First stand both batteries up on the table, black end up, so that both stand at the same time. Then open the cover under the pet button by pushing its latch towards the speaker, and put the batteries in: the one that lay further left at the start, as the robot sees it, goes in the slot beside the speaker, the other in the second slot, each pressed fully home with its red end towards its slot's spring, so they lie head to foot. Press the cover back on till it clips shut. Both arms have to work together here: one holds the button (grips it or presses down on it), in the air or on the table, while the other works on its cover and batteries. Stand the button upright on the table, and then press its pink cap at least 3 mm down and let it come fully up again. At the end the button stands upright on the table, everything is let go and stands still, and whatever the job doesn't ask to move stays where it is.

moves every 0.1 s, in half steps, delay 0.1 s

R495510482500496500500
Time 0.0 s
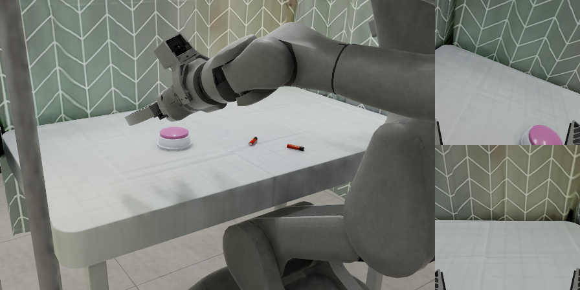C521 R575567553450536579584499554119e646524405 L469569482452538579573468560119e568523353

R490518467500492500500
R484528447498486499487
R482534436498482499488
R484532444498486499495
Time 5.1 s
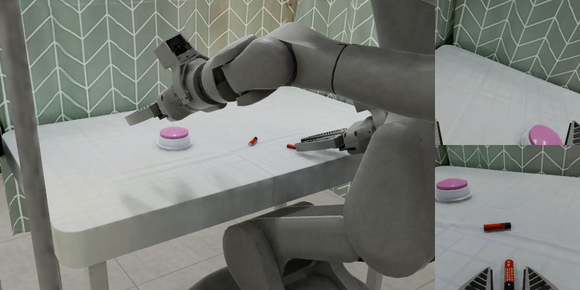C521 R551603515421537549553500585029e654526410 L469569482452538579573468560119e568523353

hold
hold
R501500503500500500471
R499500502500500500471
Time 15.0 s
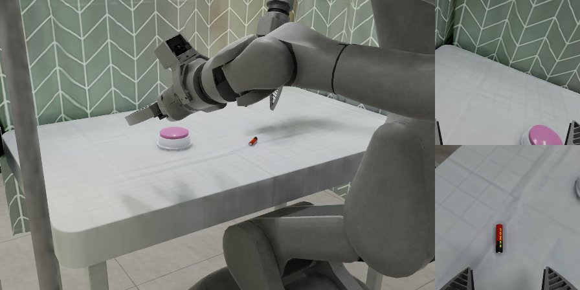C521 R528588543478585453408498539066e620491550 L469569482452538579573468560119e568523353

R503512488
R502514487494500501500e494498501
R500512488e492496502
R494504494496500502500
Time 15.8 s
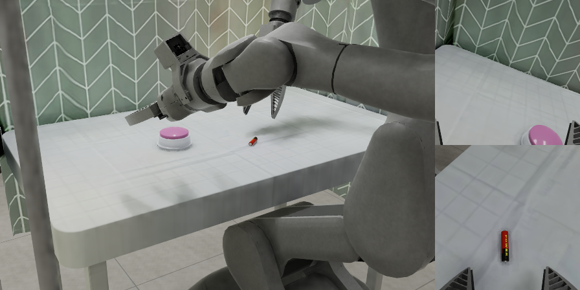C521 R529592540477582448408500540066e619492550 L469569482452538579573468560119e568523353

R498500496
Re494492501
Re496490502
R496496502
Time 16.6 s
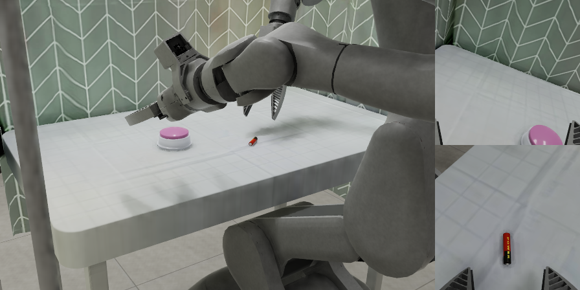C521 R528593539478582448408500540066e619492550 L469569482452538579573468560119e568523353

hold
hold
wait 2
R493514478499498502479
R486526462499498502479
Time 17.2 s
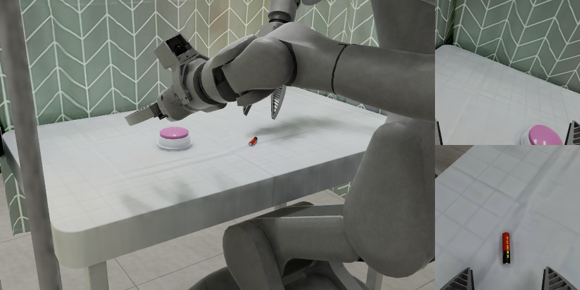C521 R527593538477582448408499540055e618492550 L469569482452538579573468560119e568523353

R491530458498498499491
R498520477
R500520486501498498486
R500526486501498498486
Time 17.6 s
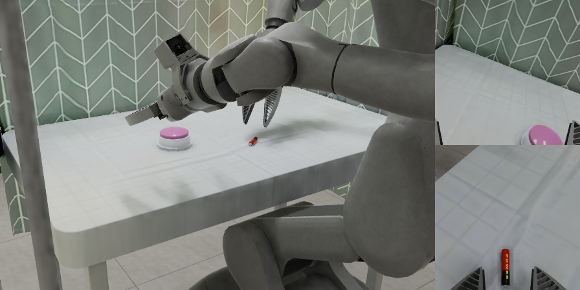C521 R525596532477582447408499538037e617493550 L469569482452538579573468560119e568523353

R501526484499500497493
R502522489
R503520495
R504520498
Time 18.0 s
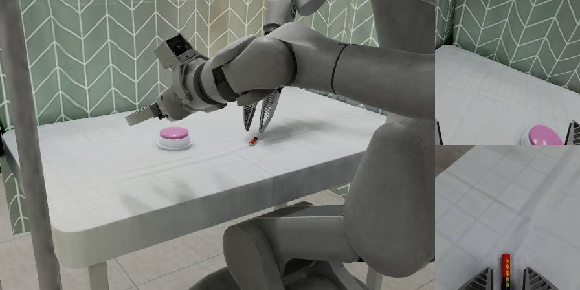C521 R525599530478581446407499538029e616494550 L469569482452538579573468560119e568523353

R503520499
R503518499
R504518501
R504516501
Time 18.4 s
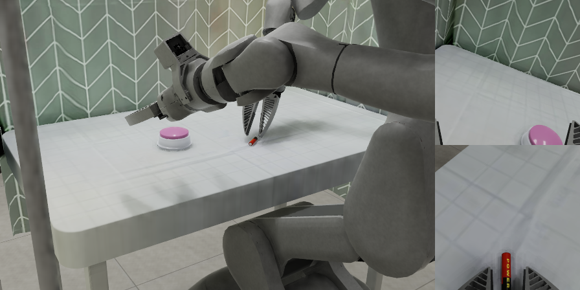C521 R525603529478582447408500538029e615496550 L469569482452538579573468560119e568523353

R503510499
R503506499
R503504499
R503504499
R502504501
hold
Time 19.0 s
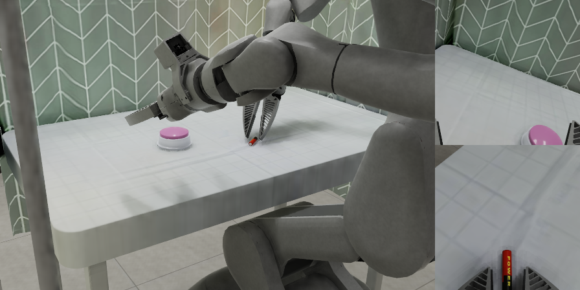C521 R525604529478582447408500538029e615496550 L469569482452538579573468560119e568523353

hold
hold
hold
R501500498500500500471
R500500500500500500471
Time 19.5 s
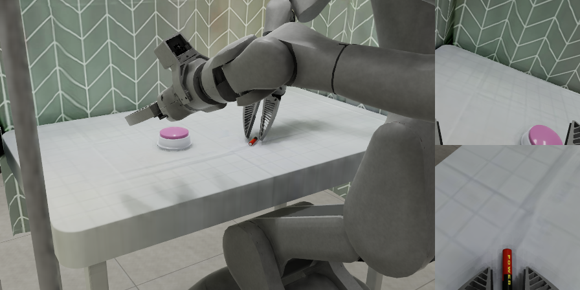C521 R525604529478582447408500538020e615497550 L469569482452538579573468560119e568523353

R500500500500500500490
R500500500500500500492
R500500500500500500492
R500500500500500500492
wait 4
R500482500
R500466500
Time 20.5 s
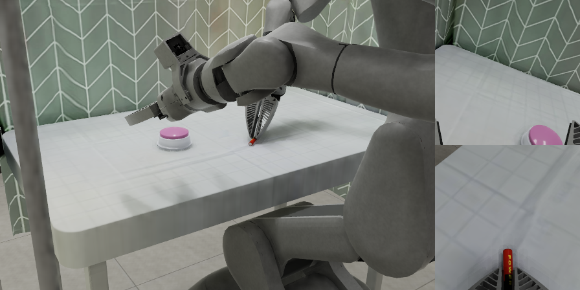C521 R525603529478582446407500537008e615495550 L469569482452538579573468560119e567523352

R497456519508500498492 Le470494473
R492454538516500498492 Le461492465
R486464551528498497492
R486478558538498496492
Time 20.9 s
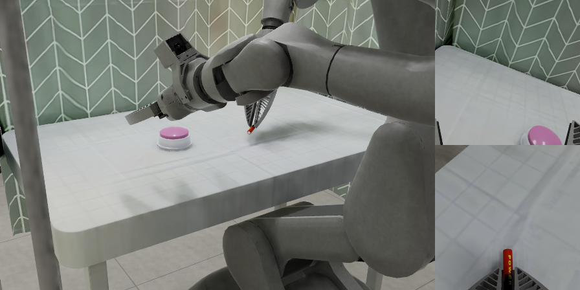C521 R524596534480587455407497536008e615488550 L469569482452538579573468560119e563523348

R481482559540498497492 Le460490469
R480484561539498495492 Le451488461
R480488561539498495492
R481490559539496495492e471470498
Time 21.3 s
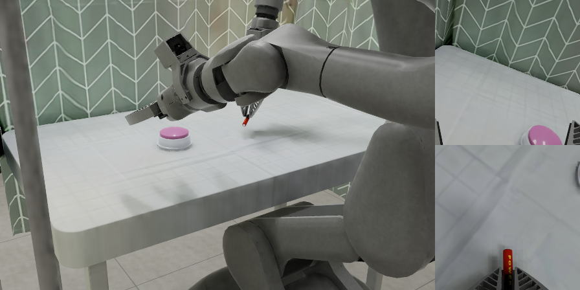C521 R521594544483596477406491533008e612479550 L469569482452538579573468560119e559522345

R482492557540496493492e464476496
R478492555539496492492 Le463492476
R477492557539496492492 Le461490475
R477492557540496493492
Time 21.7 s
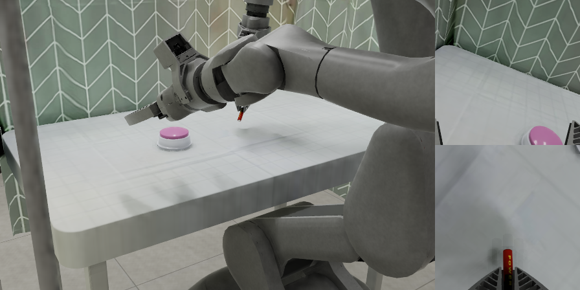C521 R517593557489599507404488527008e603473549 L469569482452538579573468560119e555522343

R482494557539496492492 L501514513498512503500
R483494556537496491492 L501526527495524508500
R480496556540496490492 L506532542493534510500
R479496558540496490492 L507532548495538511500
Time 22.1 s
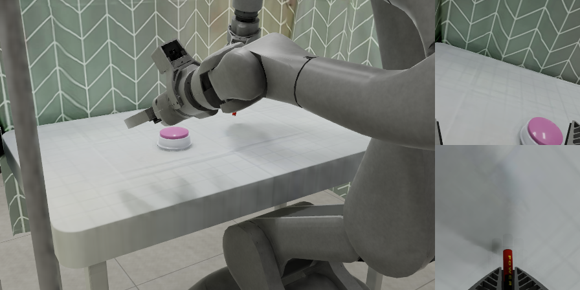C521 R514593569495594533403488520008e590471545 L469574485461539583582473551119e546525342

R481498555538496489492 L504532548497538512500
R482500553538498486492 L503530547498536513500
R482500553538498486492e427540465 L502530549500536514500
R480502549538496486492e431548463 L497528548501536517500
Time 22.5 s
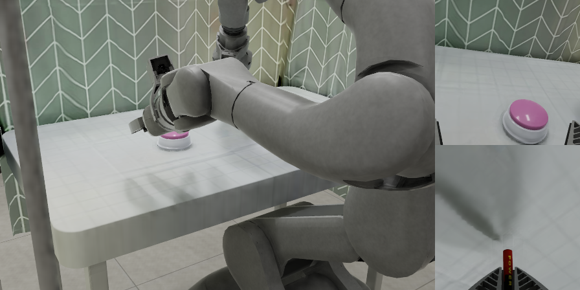C521 R510592579501584555402491516008e577473540 L471581492479539590593480531119e530531343

R486508548536498485492 L494526546502536518500
R482508546536498488492 L494526546505536518500
R480512537534500489492 L495526544505536518500
R484516525525500490492 L491520539506530516500
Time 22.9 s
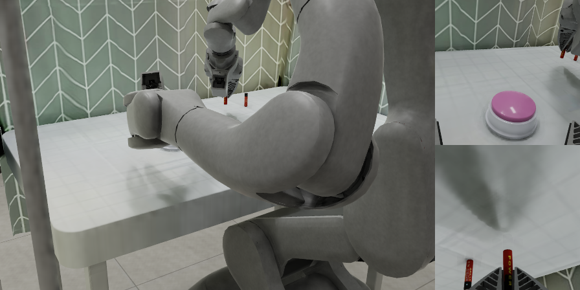C521 R508593591507566575401497513008e565484532 L472589500499537593599490505119e513536347

R485516512516498494492e480560475 L489508531504520512500
R495514504507500497492e498542492 L488506526503514509500
R506516499 L492508523505512508500
R503512499 L490506520505508508500
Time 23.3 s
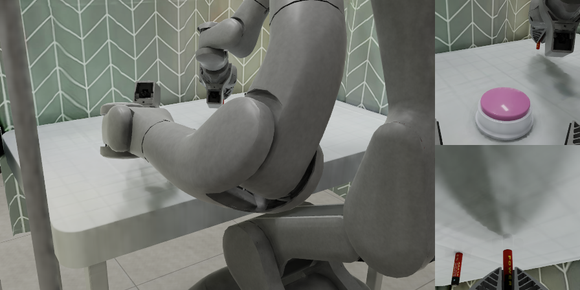C521 R506596594509558581401500511008e560494527 L473595506512535593599496489119e502539353

R503508499 L489500517504506505500
R503506499 L490498515502504504500
R500504500 L490498515504504505500
L492496509502502504500
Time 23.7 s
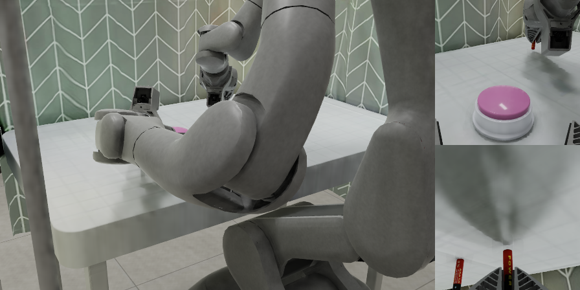C521 R506598594510558581401500512008e561496527 L473597508515534593599498485119e499540356

R500506500 L490492505
R500510500e506520502 L490492505
R501508498e506518502 L488492504
R507510497 L488492504
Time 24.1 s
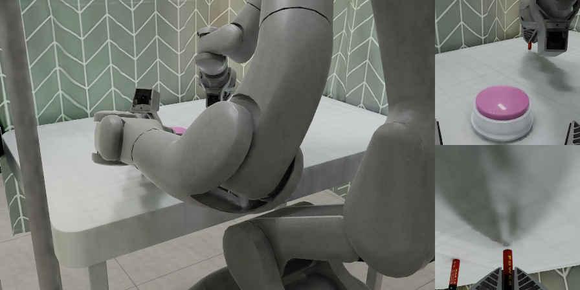C521 R505599594509557581401500511008e561498527 L473597508515535593599499484119e498540356

R503506499 L491492503
R501504498 L494494501
L497496501
hold
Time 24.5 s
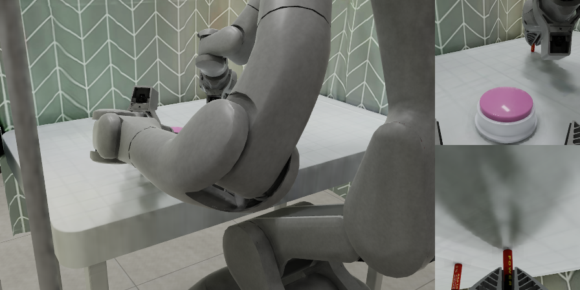C521 R506599594510558581401500512008e561499527 L472596508514534593599499485119e497540356

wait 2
R501500498500500500526
R500500500500500500526
R502500501500502500521
hold
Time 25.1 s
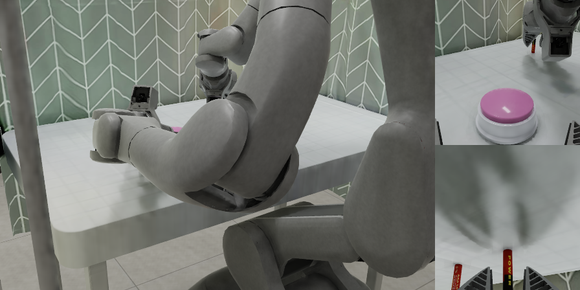C521 R506599595510558581401500512032e561499527 L472596508514534593599499485119e497540356

hold
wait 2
R497484486
R497468475
R500448467499502502500
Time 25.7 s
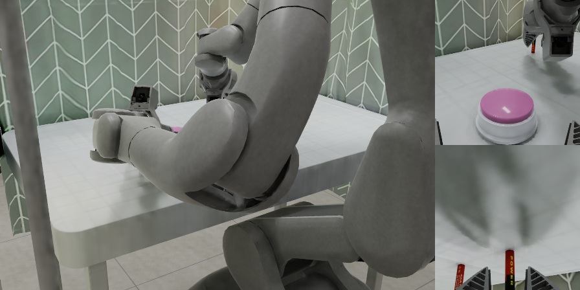C521 R506598591510558581401501512033e561496527 L472596508514534593599499485119e497540356

R506436466497504501500
R506446480
R519446489490512501500
R535442482478520500500
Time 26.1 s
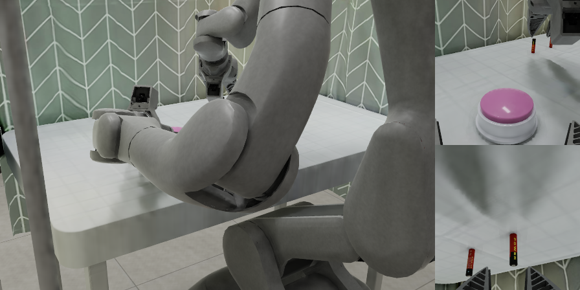C521 R507589585512561578401502514033e560487528 L472596508514534593599499485119e497540356

R529448495483516501500
R531448496481514500494
R537444483474516500494e530416512
R528450494482514502500e521424504
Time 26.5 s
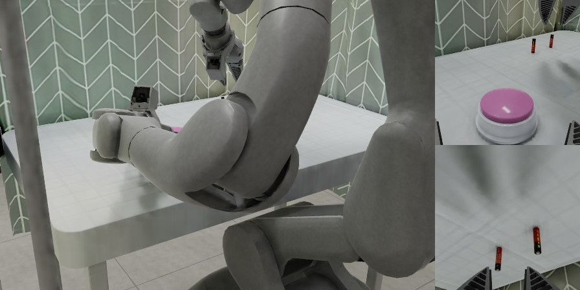C521 R515580579523575562404507527027e566474532 L472596508514534593599499485119e497540356

R518442498482510505500
R530440486473514504500
R520452494481512504500
R517456492480512506492e534446503
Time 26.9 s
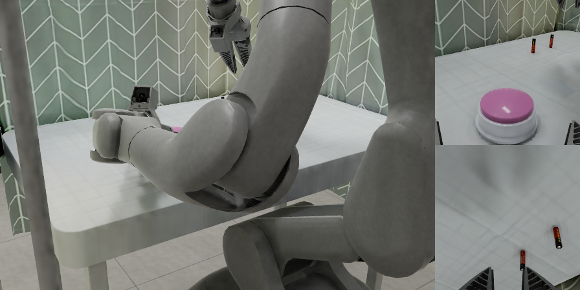C521 R519571576525583550406509532027e572463534 L472596508514534593599499485119e497540356

R521450478468514508492e543440504
R513436487470516514493
R513442484470518516500
R506452476471520519495
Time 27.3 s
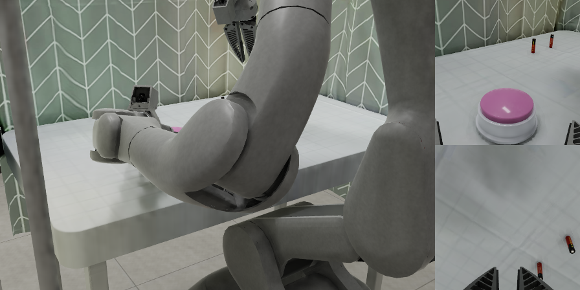C521 R523561570523594526409511540016e582454536 L472596508514534593599499485119e497540356

R505460474472520520500e554466509
R501468472476522522495e554464504
R495468478479522525500
R497476475480522527500 L503508521
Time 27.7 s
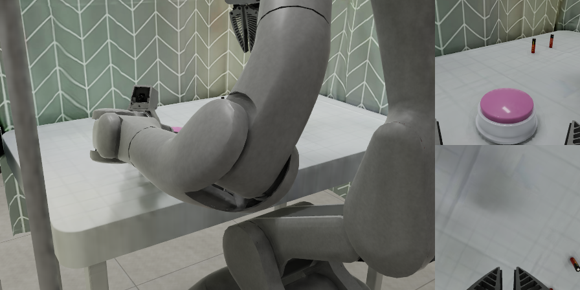C521 R523555563512599507414507550010e592450539 L472596508514534593599499485119e497540357

R494480472483524530500 L509518542
R495484471486526529500e579486506 L508524553
R495488475487524527500e576490504 L505526555
R501492491492516516500 L498516537
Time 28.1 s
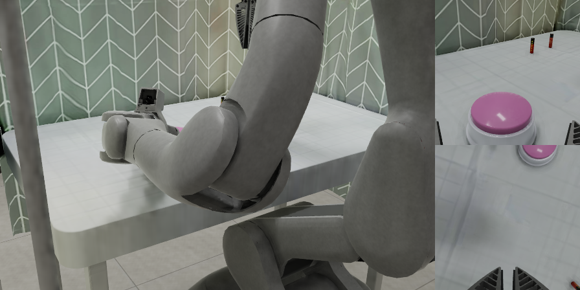C521 R521552555492599493422498562009e606448541 L475599516515534593599499484119e495544361

R500494488492516519500 L496512528
R496498476490520527500 L500518529
R503498488494516517500 L500514522
R504498491495516516500 L497510515
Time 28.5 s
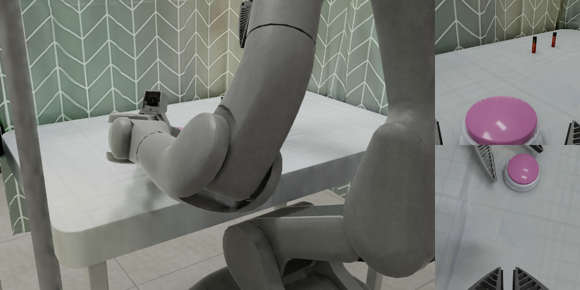C521 R519551551476596488429491570009e619449542 L475601522515533593599499484119e494547367

R500500486495516518500 L498512513
R503502485494516517500 L498512513
R503500495495510511500 L497508508
R504502498496508509490 L498508503
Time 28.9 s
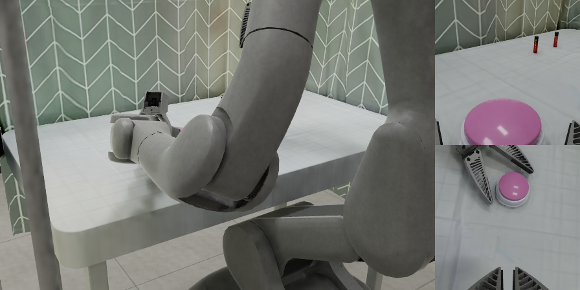C521 R519551547464592487437486576009e629452542 L475602525515533593599500485119e493548369

R501502496498508511490 L499510502
R500502493498510511500 L501510503
R502500494496510509500 L499508504
R503502495496508509500 L498508503
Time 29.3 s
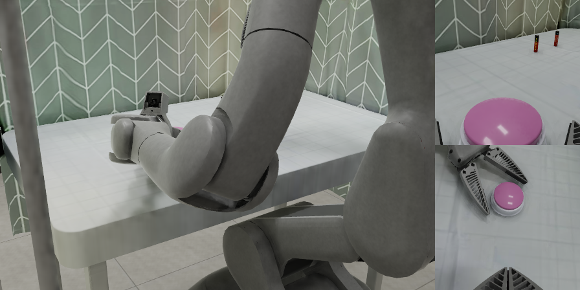C521 R518551545457589487442483580000e635455541 L475603525515534593599499485119e493548369

R502502497496508509500 L499508502
R501502498498506506500 L499506502
L499504502502502501460
Re504510501 L499504502502502501460
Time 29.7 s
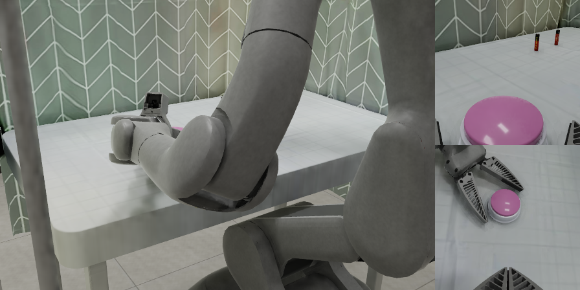C521 R518551544452587487446482582000e639458541 L475603525514534593599499485109e493549370

R502502504e503510502 L502504501500500500460
R505504503 L502502501500500500460
R503502502 L502502501500500500460
L500502500500500500460
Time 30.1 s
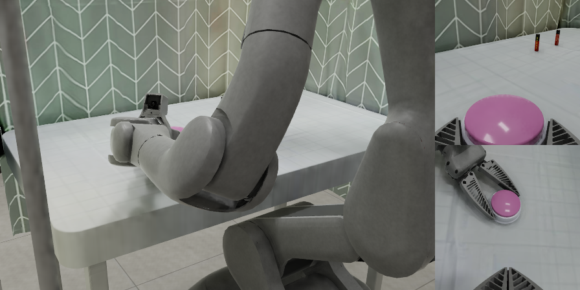C521 R518551544452587487446482582000e640459541 L475604526515533593599500485081e493549370

hold
hold
hold
hold
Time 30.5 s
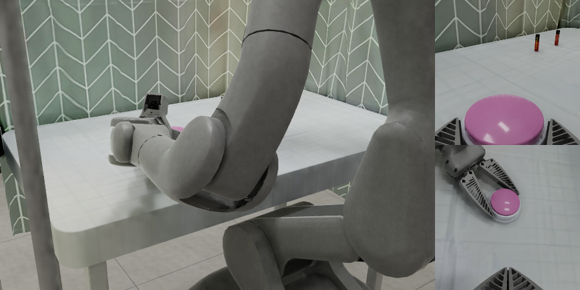C521 R518552544452587488446482582000e640459541 L475604526515533593599500485081e493549370

L500480500
L500462500
L504438501499500497490
L509426501500500493490
L518436505501500479490
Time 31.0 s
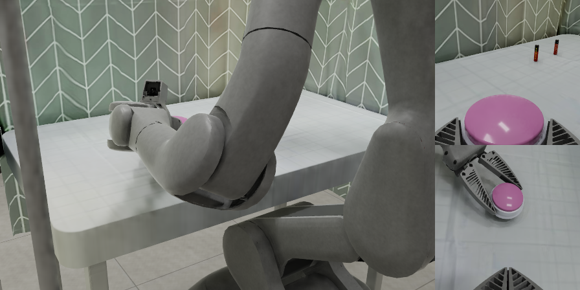C521 R518552544452587488446482582000e640459541 L475593526515533593599498485081e493548369

L527454510503498466490
L532456516506496461490
L533450519508494462490
L536450521510492463490
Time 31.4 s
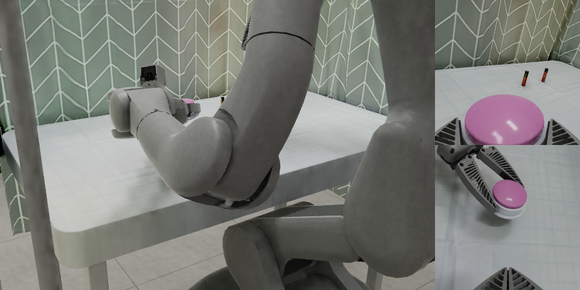C521 R518552544452587488446482582000e640459541 L481585528520527594596477486081e496549369

L537452524511490464490
L523470515499484440490
L509490504486482415490
L504496501482484407490
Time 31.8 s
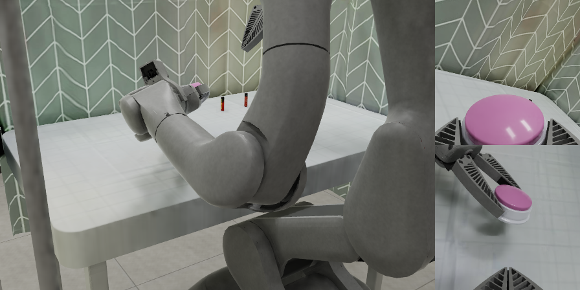C521 R518552544452587488446482582000e640459541 L486578531519518597577436498081e507557375

L507494504483484405490
L508494505484484406490
L512492508484484406490
L515488510484484404490
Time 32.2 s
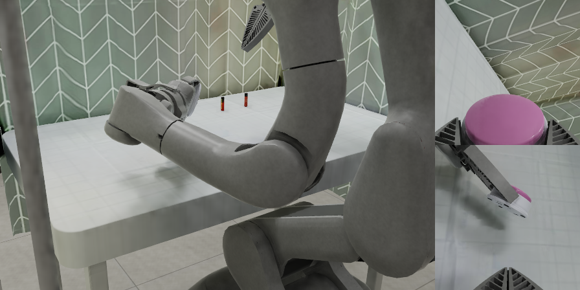C521 R518552544452587488446482582000e640459541 L485579531518519596525404515081e518564387

L509490504483480391490e496494476
L505502496475478374490e489486447
L507526485469480361490e497486443
L531518489480488380490e513488454
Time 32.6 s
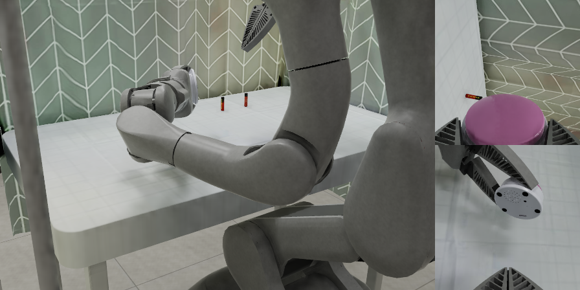C521 R518552544452587488446482582000e640459541 L483572534516515598469407519081e522564389

L552502498495492409490e528490464
L538484501507496449490
L527462503514498464490
L522462500514502464490e492494483
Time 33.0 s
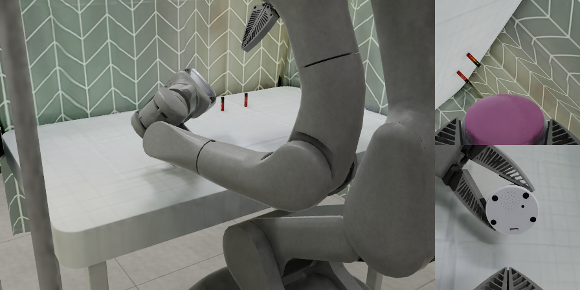C521 R518552544452587488446482582000e640459541 L492569535519504598428432516081e524563384

L522464495514504464490e478494479
L514474490510508466490
L512472489511510464490
L507484493506506480490
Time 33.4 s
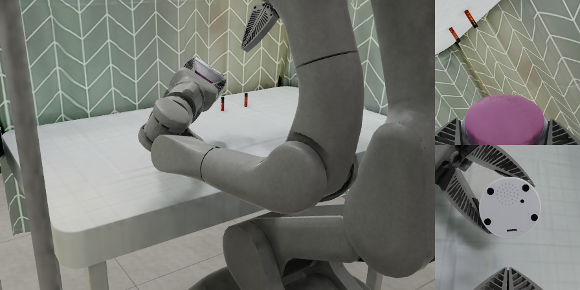C521 R518552544452587488446482582000e640459541 L496561534523489597414452515081e522562382

L501496498e487498494
Le487498494
L497496498
L497496498
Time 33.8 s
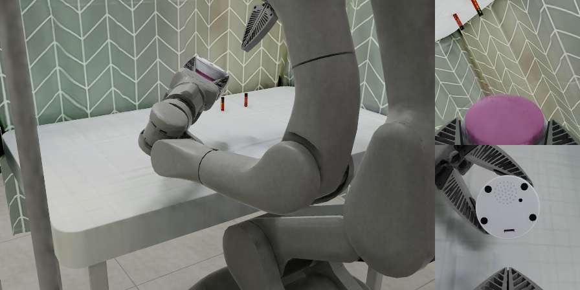C521 R518552544452587488446482582000e640459541 L497561534524488596413453516081e521562382

L497496498
L497498498
hold
hold
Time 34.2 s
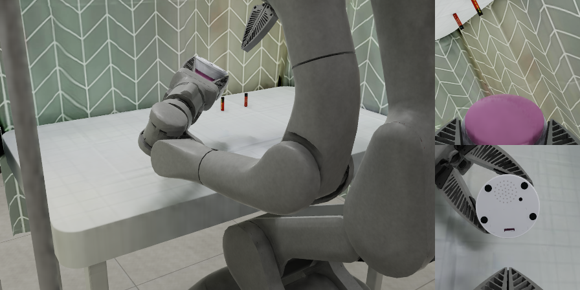C521 R518552544452587488446482582000e638458541 L496561534524488596413454516081e521562382

hold
R487504494509500489500
R473508487518500480500
R471520486521500475500
R478526490518500476500
R484524492515498481500
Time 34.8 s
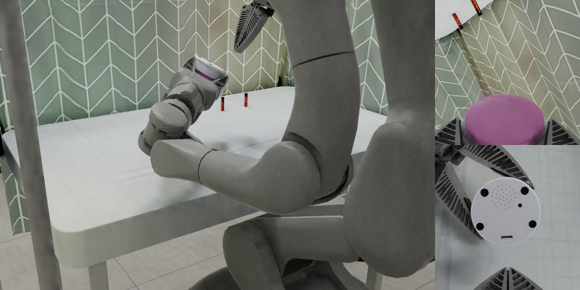C521 R513553542462593498445480581000e625451542 L496561533524488596413454516081e521562382

R489522495510500488500
R491520496504500493500
R492516497e478510505
R492512497501500498500
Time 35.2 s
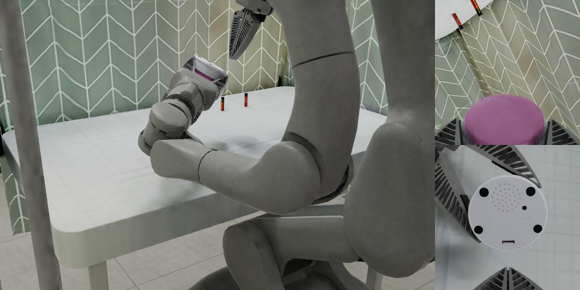C521 R511557541469595503443479579000e613447541 L496561533524488596413454516081e521562382

R494512501504500498500
R494512498
R493512496502500497500
R495508497
